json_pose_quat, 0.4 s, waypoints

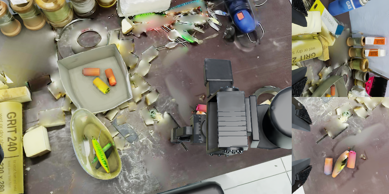R 244 -148 92, 6 3 -100, -30 -95 -5, 58. L 374 331 144, 79 -22 -57, -26 -96 0, 82. Camera 167 -3 767, 30 -8 -95, -26 -97 0
{"right": {"position": [0.244, -0.148, 0.092], "rotation": [0.019, -0.988, 0.152, -0.028], "gripper": 0.058}, "left": {"position": [0.374, 0.331, 0.144], "rotation": [0.062, 0.878, -0.117, 0.461], "gripper": 0.082}}

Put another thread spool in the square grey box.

{"right": {"position": [0.230, -0.207, 0.069], "rotation": [0.001, -0.979, 0.206, -0.003], "gripper": 0.063}}
